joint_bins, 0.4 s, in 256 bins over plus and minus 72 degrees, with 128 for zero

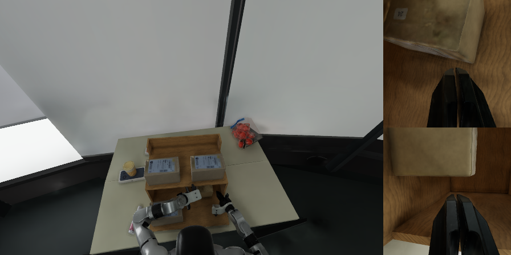R joints 1 -49 12 -19 -37 0 9, 324 -151 93, 87 41 -26, 29 0 96, 0. L joints -72 45 -55 -25 -54 65 1, 317 -16 113, 50 -50 -70, -86 -28 -42, 0. Camera -56 6 1043, 70 -3 -71, -5 -100 -1

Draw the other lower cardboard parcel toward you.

113 138 141 142 104 136 118 0 115 116 99 144 158 119 120 0
